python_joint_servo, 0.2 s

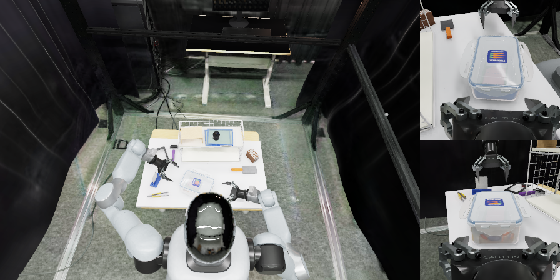R joints -62 61 20 92 9 -4 -62, 418 -61 65, 31 87 -38, 94 -33 -1, 97. L joints 0 -49 37 -48 -27 -19 88, 505 205 87, -21 -71 -67, -96 29 -1, 97. Camera -140 5 1406, 57 0 -82, 1 -100 1
right.servo_j([-1.074, 1.072, 0.354, 1.600, 0.156, -0.063, -1.077])
right.gripper.move(0.097)
left.servo_j([-0.001, -0.854, 0.650, -0.844, -0.479, -0.335, 1.528])
left.gripper.move(0.097)

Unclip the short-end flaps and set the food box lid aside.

right.gripper.move(0.096)
left.servo_j([-0.078, -0.889, 0.804, -0.771, -0.566, -0.392, 1.528])
left.gripper.move(0.096)
